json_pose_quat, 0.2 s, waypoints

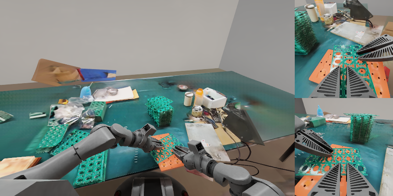R 214 -135 48, 76 41 -51, 49 -87 3, 17. L 243 -53 49, 39 -64 -66, -87 -49 -3, 17. Base. Camera -237 27 654, 86 0 -50, 0 -100 0
{"right": {"position": [0.214, -0.135, 0.048], "rotation": [0.114, -0.838, -0.229, -0.482], "gripper": 0.017}, "left": {"position": [0.243, -0.053, 0.049], "rotation": [0.196, 0.784, -0.465, 0.362], "gripper": 0.017}, "base": [0.000, 0.000, 0.000]}

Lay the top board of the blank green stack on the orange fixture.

{"right": {"position": [0.212, -0.135, 0.036], "gripper": 0.012}, "left": {"position": [0.241, -0.052, 0.037], "gripper": 0.011}}
